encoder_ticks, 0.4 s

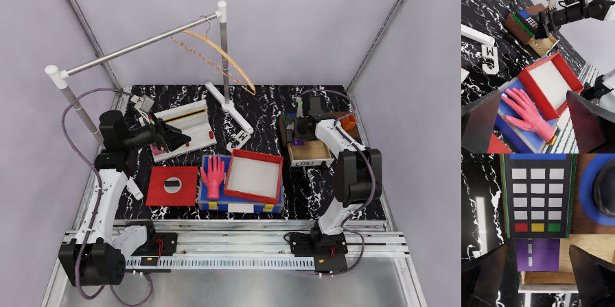R joints 5 100 72 -31 1 0, 403 -265 87, 51 2 -86, 8 -100 2, 75. L joints 2 59 52 -9 59 -19, 274 168 300, 53 -84 -13, -68 -51 53, 78. Camera -171 12 947, 50 0 -86, 0 -100 0
2108,3190,2870,1692,2054,2052,75,2068,2717,2640,1951,2721,1829,78

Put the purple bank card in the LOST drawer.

2108,3190,2864,1697,2054,2048,76,2068,2717,2640,1951,2721,1829,77
